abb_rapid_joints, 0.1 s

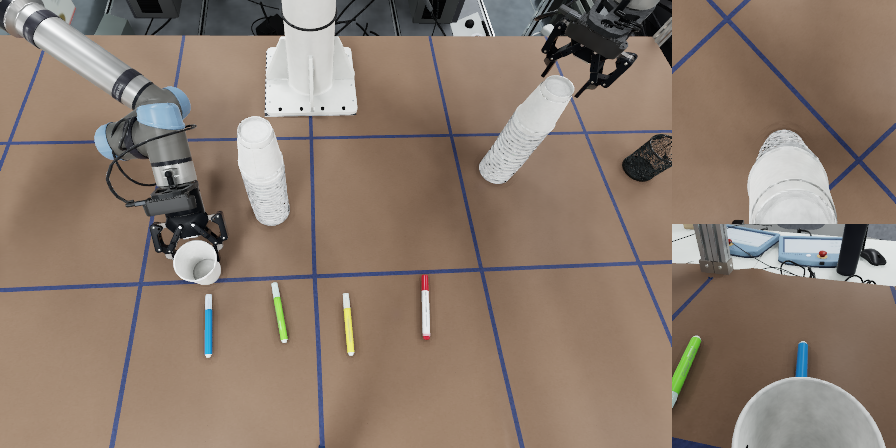R joints 29 -72 87 -41 66 57, 584 -257 74, 75 11 -65, 16 -99 1, 80. L joints -57 -79 -142 -79 -126 0, 326 487 309, 0 0 -100, -72 -70 0, 71. Camera 840 -15 825, -41 7 -91, 6 100 5
T_ROB_R: MoveAbsJ [29.4,-71.6,87.3,-40.8,65.8,56.6], vmax, fine, tool0;
T_ROB_R: g_MoveTo 80.1;
T_ROB_L: MoveAbsJ [-57.0,-78.6,-141.9,-79.3,-126.2,0.0], vmax, fine, tool0;
T_ROB_L: g_MoveTo 71.2;

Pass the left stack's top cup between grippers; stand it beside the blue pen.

T_ROB_R: MoveAbsJ [29.0,-71.0,85.4,-39.9,65.8,56.8], vmax, fine, tool0;
T_ROB_R: g_MoveTo 80.4;
T_ROB_L: MoveAbsJ [-53.9,-77.2,-139.0,-85.5,-124.7,-3.4], vmax, fine, tool0;
T_ROB_L: g_MoveTo 71.6;
